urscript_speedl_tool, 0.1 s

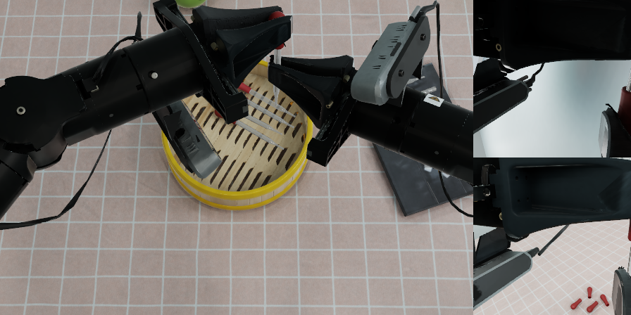R 32 513 276, -86 14 49, 51 23 83, 5. L 19 461 291, 88 9 46, -47 27 84, 10. Camera 865, -2 94 35, 100 2 0

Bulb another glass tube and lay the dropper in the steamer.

speedl(in_tool([0.094, -0.017, -0.027, 0.00, 0.24, -0.08]), a=5) # right
rq_move(255) # right
speedl(in_tool([0.016, -0.016, 0.006, 0.06, 0.05, 0.03]), a=5) # left
rq_move(255) # left
